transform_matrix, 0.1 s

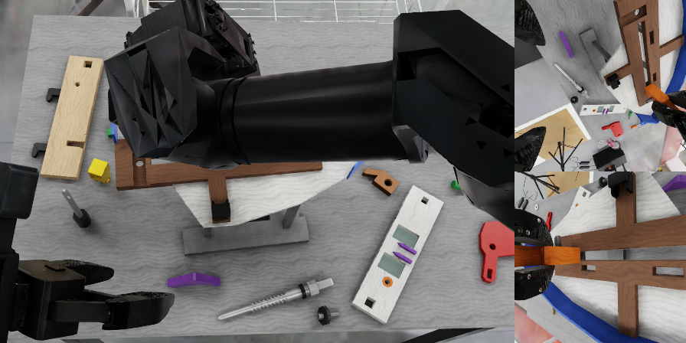R 488 -106 229, 5 -52 -85, 100 10 0, 24. L 293 62 226, 20 -69 -69, -42 -70 57, 101. Camera 153 3 867, 40 -10 -91, -6 -99 8
right matrix: -0.082 0.995 0.050 0.488 0.846 0.096 -0.524 -0.106 -0.527 -0.001 -0.850 0.229; gripper: 0.024
left matrix: 0.883 -0.424 0.201 0.293 -0.179 -0.700 -0.691 0.062 0.434 0.574 -0.694 0.226; gripper: 0.101

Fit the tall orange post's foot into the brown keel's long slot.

right matrix: -0.067 0.997 0.036 0.488 0.847 0.075 -0.526 -0.109 -0.527 -0.005 -0.850 0.228; gripper: 0.000
left matrix: 0.883 -0.424 0.201 0.293 -0.178 -0.701 -0.691 0.062 0.434 0.574 -0.694 0.226
